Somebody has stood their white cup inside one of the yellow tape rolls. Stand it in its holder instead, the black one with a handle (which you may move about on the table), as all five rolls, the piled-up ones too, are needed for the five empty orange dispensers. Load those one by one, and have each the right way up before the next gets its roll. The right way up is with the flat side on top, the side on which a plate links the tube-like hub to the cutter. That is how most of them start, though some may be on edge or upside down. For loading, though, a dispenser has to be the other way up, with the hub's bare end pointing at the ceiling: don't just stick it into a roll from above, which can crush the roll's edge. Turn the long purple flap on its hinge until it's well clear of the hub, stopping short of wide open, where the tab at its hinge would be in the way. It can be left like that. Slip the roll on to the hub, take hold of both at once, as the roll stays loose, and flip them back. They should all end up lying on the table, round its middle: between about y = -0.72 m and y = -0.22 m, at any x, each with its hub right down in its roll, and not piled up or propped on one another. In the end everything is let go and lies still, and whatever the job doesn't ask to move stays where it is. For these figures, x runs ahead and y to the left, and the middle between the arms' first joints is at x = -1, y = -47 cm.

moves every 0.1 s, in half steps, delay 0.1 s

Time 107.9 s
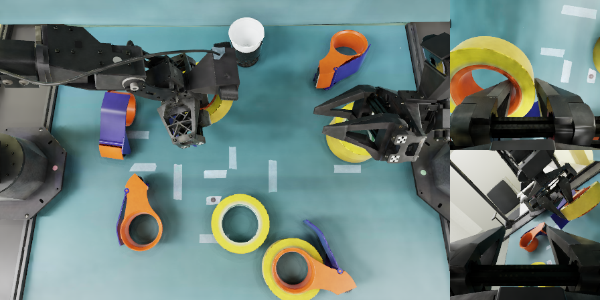C574 R530610291400499502501562579054 L485642308531595507509504401026

R496502501 L488520543499514539490
R496502501 L486520543497514539490
R496502501 L485524541497514537490
R496502501 L484530544495512538490
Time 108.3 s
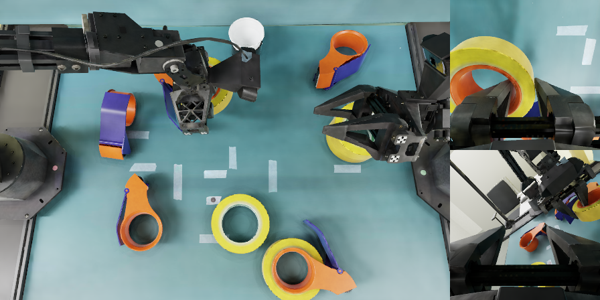C574 R530610291400499503501562579054 L483649314509600504499504400026

R496500501 L487536534496508529490
R496500501 L490534525496504518490
R497500503 L493526517498502511490
R496500501 L498516511498502507490
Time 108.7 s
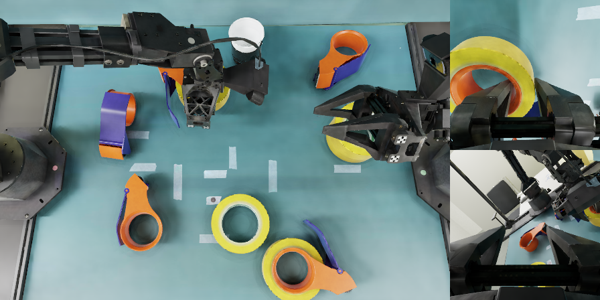C574 R530610291400499502501562579054 L481658319491600501492501400026

R497500503 L499508509
R497500503 L500504506
R497500503 L502500506
R496500501 L499500504
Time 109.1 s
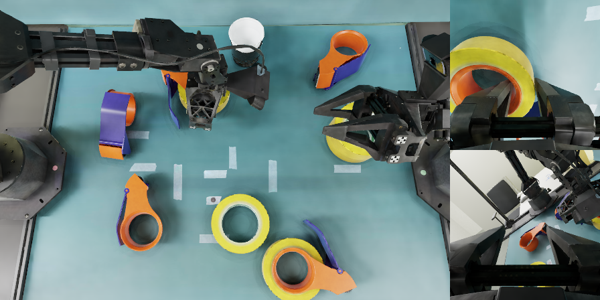C574 R530610291400499502501562579054 L481663320487599501490499400026

R496500501 L497500503
R496500501 L494502502
R496500501 L492504503
R496500501 L492500503500498500519
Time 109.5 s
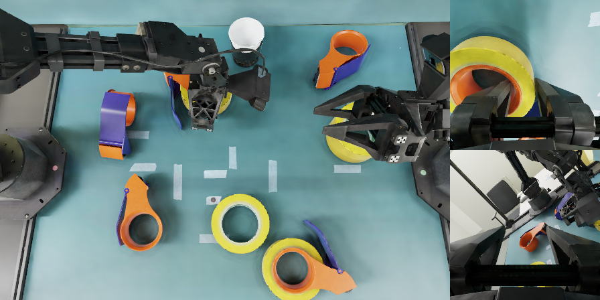C574 R530610291400499502501562579054 L482665320489599501490500401026

R496500501 L490498502500498500519
R496500501 L490494502498496501515
R496500501 L489492500
R496498501 L490492502
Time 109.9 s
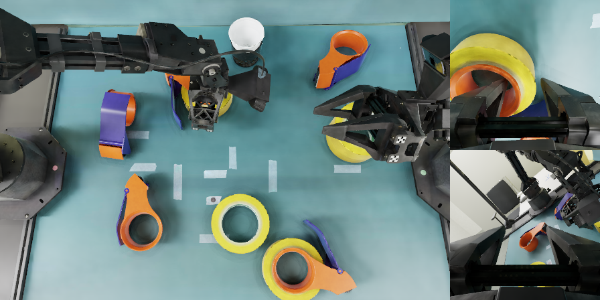C574 R530610291400499502502562579054 L482666321489599501490500401043

R496498501 L489490500
R496498501 L491490499
L491490499
L491490499
L491490499
L491490499
L491490499
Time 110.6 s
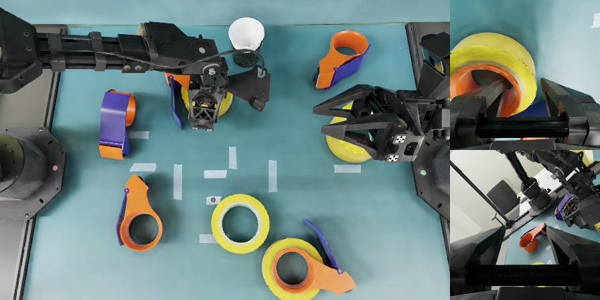C574 R529610291400499502501562579054 L481666321488599501490500400043

L494490500
L496490499
L498490501
L501492502
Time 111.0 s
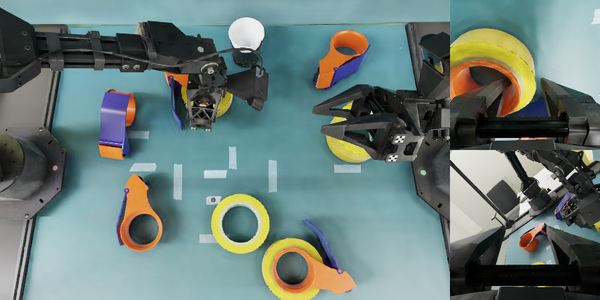C574 R529610291400499502502562579054 L480666320488599500491499400043

L500494500
L500494500
L502494499
L500494500
L500496500
L500496500
L502496499
L502496499
L502496499
L502496499
L502496499
L502496499
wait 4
L500482500
L500466500
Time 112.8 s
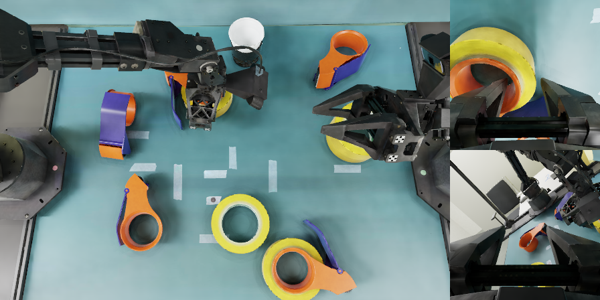C574 R529610291400499503502562579054 L480664320488599500491499400043

L498440488502502499487
L499420475502502499487
L494428453502502499492
L488446432
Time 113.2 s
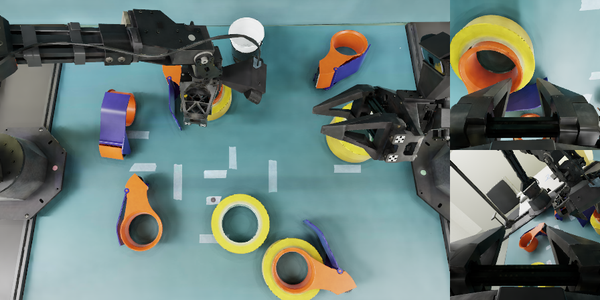C574 R529610291400499503502562579054 L478655319487599501492500400031

L486466426
L478482423501504502500
L472494423
L471498421501504504500
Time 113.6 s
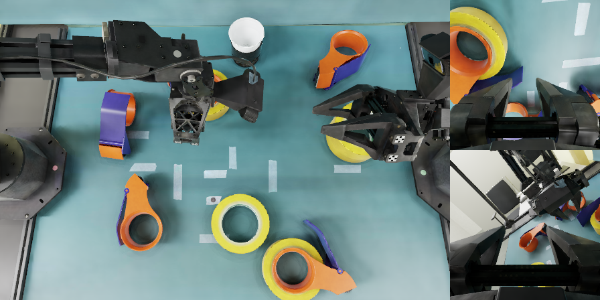C574 R529610291400499503502562579054 L476648306488599502491501400031

L470500417501504504500
L472500417
L473500418501504504500
L473502418499504504500
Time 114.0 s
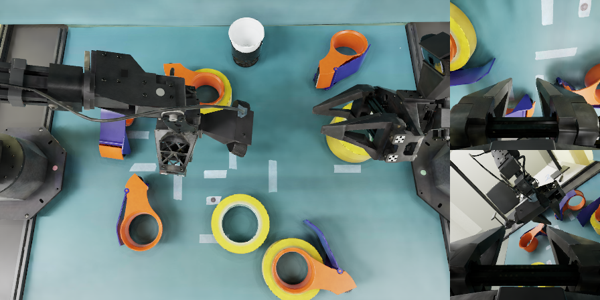C574 R529610291400499503502562579054 L470646291487599503490502401031

L470504417499504504500
L469502420502504506500
L469500420502504506500
L468502418502504506500
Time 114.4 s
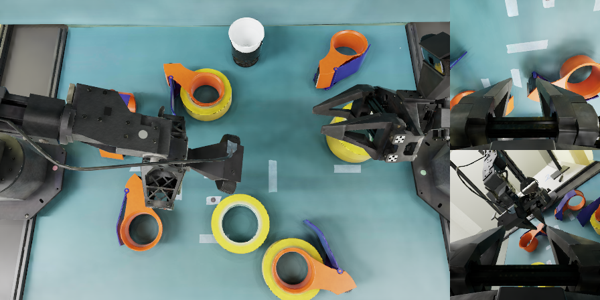C574 R529610291400499503502562579054 L465645277485599504489502401031

L468502418501504504500
L469502420501504504500
L469502420502504506500
L468504422502504506500
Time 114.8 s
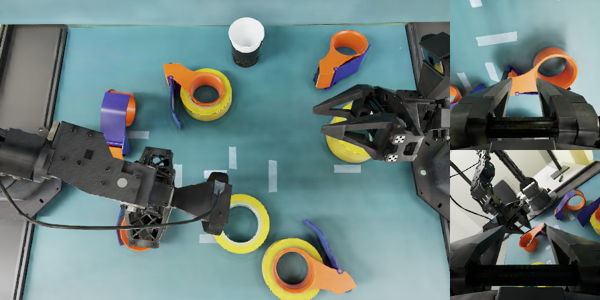C574 R529610291400499503502562579054 L461645265485599504488503401031

L468508424502504506500
L471510432501504504500
L474512441501504504500
L481514458
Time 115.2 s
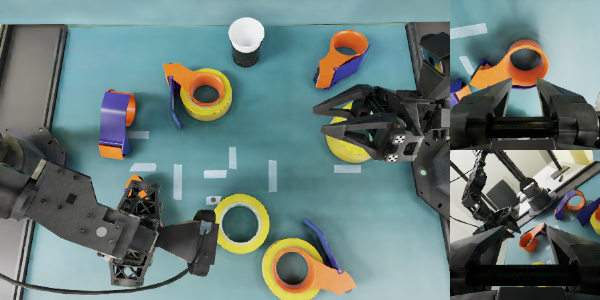C574 R529610291400499503502562579054 L455644251483598505487503401031

L483520470
L486526478
L486528479
L488528483504502505500
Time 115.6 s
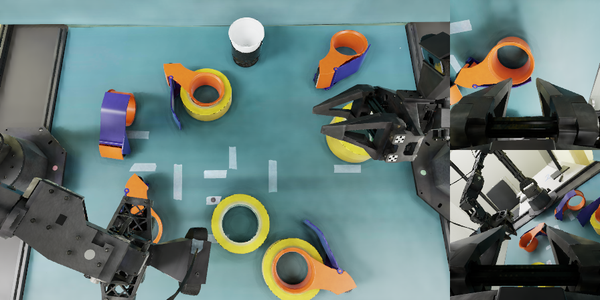C574 R529610291400499503502562579054 L453645247484599505486502401031

L488528485504502505500
L490524491502502506500
L492526495502502506500
L493530498504502505500
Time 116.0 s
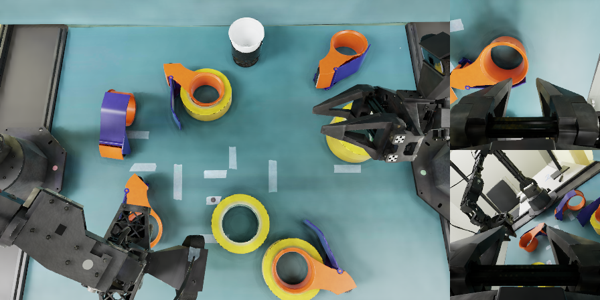C574 R529610291400499503502562579054 L452647245483598505486502401031

L492532501504502505500
L492528501504502505500
L494524500
L496520499
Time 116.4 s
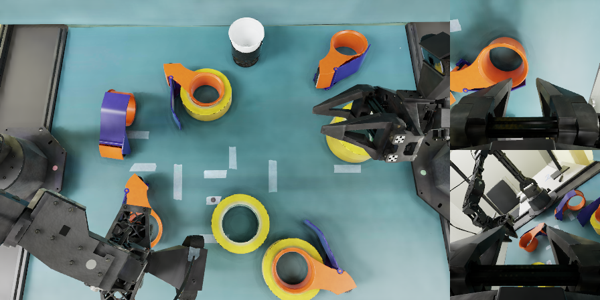C574 R529610291400499503502562579054 L452649245483598505486503401031

L495518498
L496516499
L496516499
L496516499
L496516499
L496516499
L496516499
L496510499
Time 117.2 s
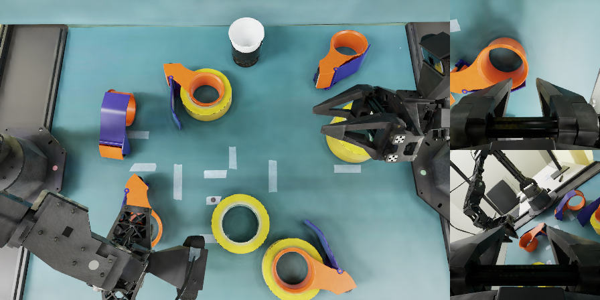C574 R529610291400499503502562579054 L452650245482598505486503401031

L497510499
L497510499
L497508499
L497508499
L497508499
L497510499
L497510499
L498506501
L498506501
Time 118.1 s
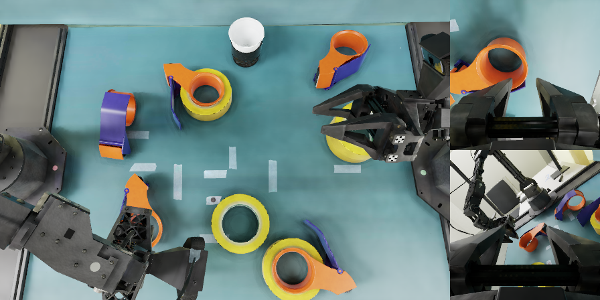C574 R529610291400499503502562579054 L451651245482598506485503401031

L498506501
L498506501
L498506501
L498506501
L498504501
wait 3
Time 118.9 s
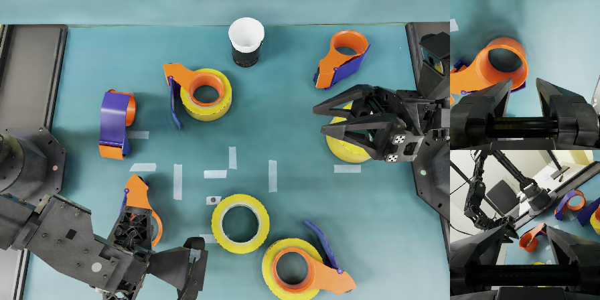C574 R529610291400499503502562579054 L451651245481598506485504401031

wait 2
L498524501499498498500
L494548500499496496500
L492558501
L492554501
L494544500
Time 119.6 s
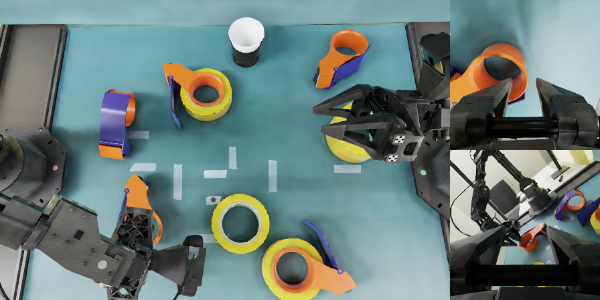C574 R529610291400499503502562579054 L450659245483598506487504401031

L492536501
L496520499498498501470
L500508500498498501470
L500502500500498500484
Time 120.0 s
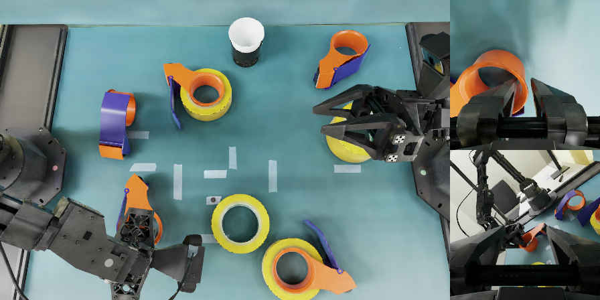C574 R529610291400499503502562579054 L449664245483598506487503401011

hold
hold
hold
L498484501
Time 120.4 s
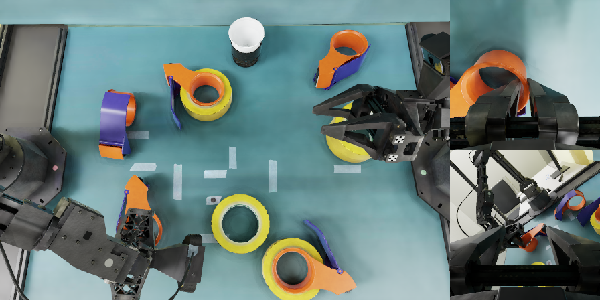C574 R529610291400499503502562579054 L449664245483598506488503401006

L498466501
L509440501491504488496
L523420500482508473496
L530428502476510462496
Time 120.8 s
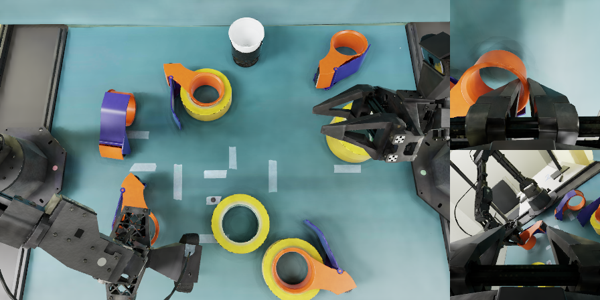C574 R529610291400499503502562579054 L449659245485599504487502401006

L530448506477510459496
L533462509479510459496
L536464510480510456496
L540464511482508456496
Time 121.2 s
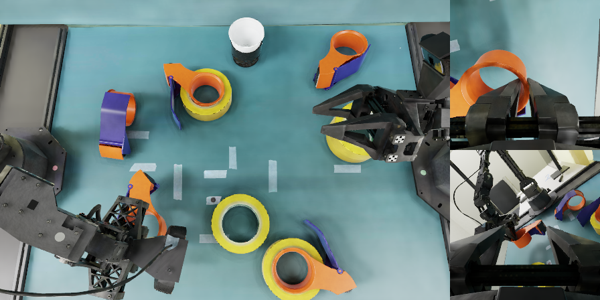C574 R529610291400499503502562579054 L454651245508599491479493403006

L542462510483508453496
L543460512486510454496
L543458514487510454496
L547458517491508452496
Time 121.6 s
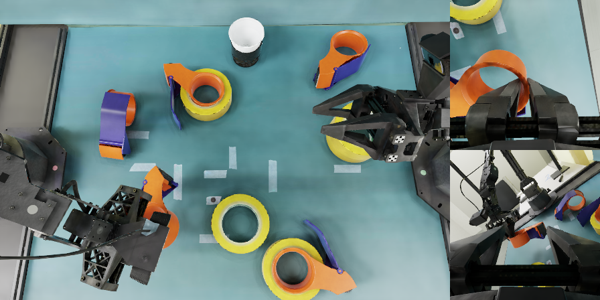C574 R529610291400499503502562579054 L460645247532592480470490405006

L547456517492506450496
L547454519494506449496
L549450523497504450496
L550448527499502449496
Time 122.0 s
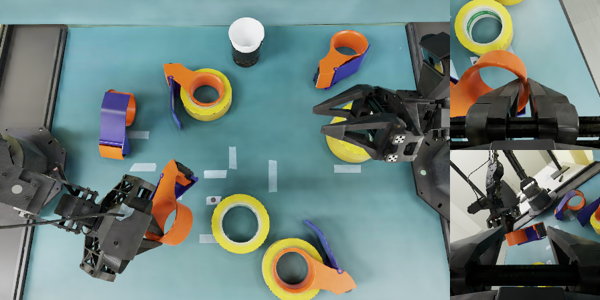C574 R529610291400499503502562579054 L467639249556579474464495407006

L550446531501502451496
L550446533505500449496
L549446535506496451496
R497496497492500501500 L548444538508496450496
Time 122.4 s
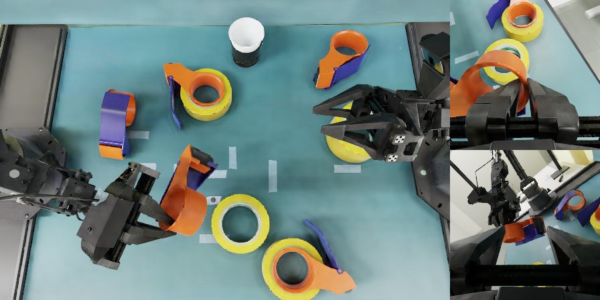C574 R529610291400499503502562579054 L474631253575561474462507408006

R494492494484500502500 L547444541512496451496
R488486485471500502500 L547442542514496450496
R483482476461498504500 L544446544516492451496
R480480469456498503500 L543452548520490455496
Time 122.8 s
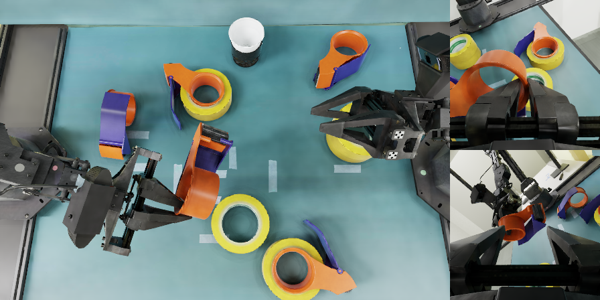C574 R528609290400499504502570571054 L482623259590538479468523408006

R480480469456498503500 L544454550520488456496
R477482466454498502500 L543458555521486458496
R476484470458498500500 L541464553522484462496
R480488475470496500500 L529474538516488473496
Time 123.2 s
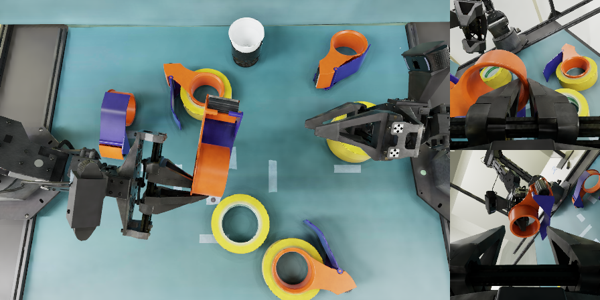C574 R524606285400499504501588547054 L489615268598515489483543411006

R479490482481498500500 L530478530511490479496
R474492486485498501500 L532478524510492481496
R472494482487496500500 L533478522509492484496
R477494485489496500500 L531476521507492485496
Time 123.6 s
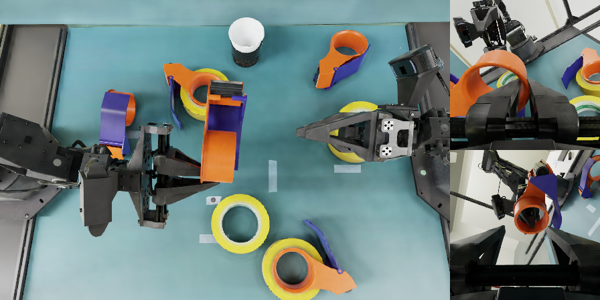C574 R521605284400500504501592538054 L493615271599508493490548413006

R480490486492498501500 L528476518508494487496
R485492488494498502500 L523478517507494489496
R485494488 L522478513503496490496
R484494491 L523482511502496493496
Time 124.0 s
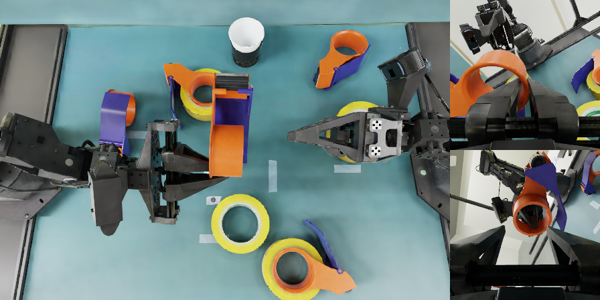C574 R518605283400500504502594534054 L496614273600504495494552415006

R484494491 L527482509502498493496
R486492490 L522482509500498494496
R492492490 L516482509501496496496
R495492491 L511482507500498494496
